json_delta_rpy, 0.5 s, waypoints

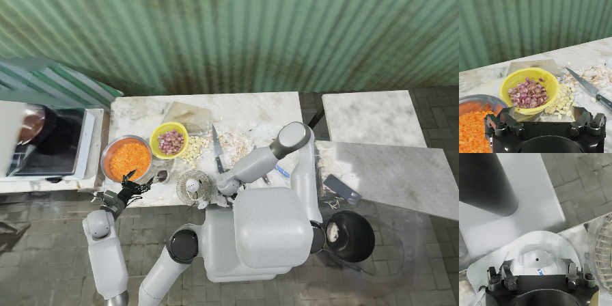R 197 63 33, -7 2 -100, 35 94 -1, 69. L 297 439 274, 76 -32 -57, -39 -92 -1, 88. Camera 37 47 1308, 31 0 -95, -5 -100 -1

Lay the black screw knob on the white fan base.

{"right": {"position": {"x": 36.6, "y": -6.9, "z": 68.1}, "rotation": {"roll": -0.1, "pitch": -0.4, "yaw": -6.8}, "grip": 0.44}}
